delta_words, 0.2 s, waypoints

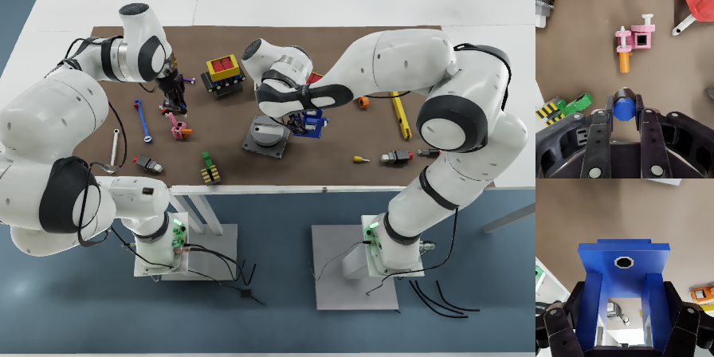R 113 863 608, 48 87 -6, 13 -1 99, 76. L -298 810 638, 6 100 -3, 13 2 99, 24. Camera 982, -2 91 42, 100 2 0

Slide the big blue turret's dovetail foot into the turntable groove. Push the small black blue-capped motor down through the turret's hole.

R left 18 down 12 away 2 tipaway 0 close 40 L left 34 up 8 near 9 tipaway 1 cw 1 tipleft 2 close 24
